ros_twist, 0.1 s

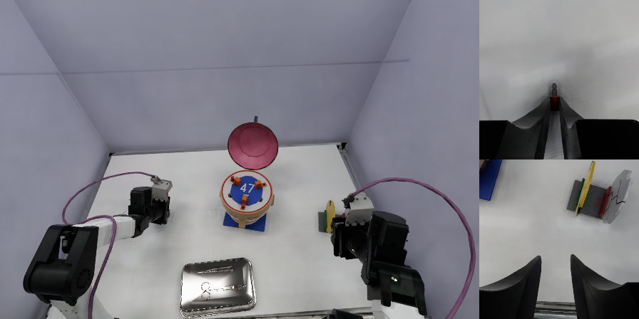R 216 -327 220, 77 5 -64, 7 -100 1, 34. L 424 237 18, 68 -20 -71, -28 -96 1, 11. Camera -46 -53 878, 65 -1 -76, -4 -100 -2

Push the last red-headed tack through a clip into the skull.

right_twist: {linear: {x: 0.000, y: 0.000, z: 0.000}, angular: {x: 0.00, y: 0.00, z: 0.00}}
right_gripper: {position: 0.034}
left_twist: {linear: {x: -0.014, y: -0.014, z: 0.020}, angular: {x: 0.01, y: 0.05, z: -0.06}}
left_gripper: {position: 0.000}
